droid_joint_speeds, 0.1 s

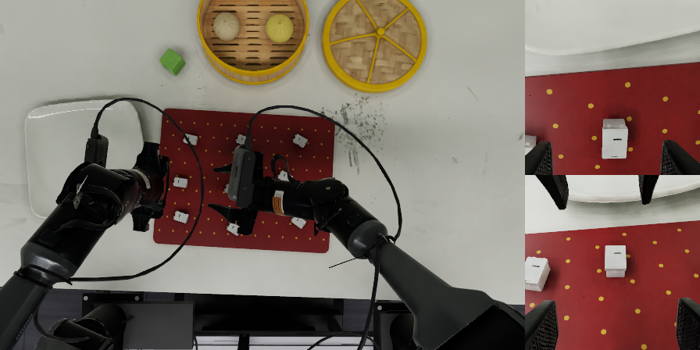R joints 36 113 -56 -76 -39 43, 271 84 70, 9 85 -52, 99 -11 0, 59. L joints -23 92 -56 1 54 -106, 274 192 73, 6 -2 -100, 99 -10 6, 54. Camera 267 6 696, 5 0 -100, 3 -100 1

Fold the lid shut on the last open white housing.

[-0.05, -0.07, 0.06, -0.06, -0.03, 0.02, 0.40, 0.13, -0.12, 0.03, 0.01, 0.15, 0.12, 0.40]
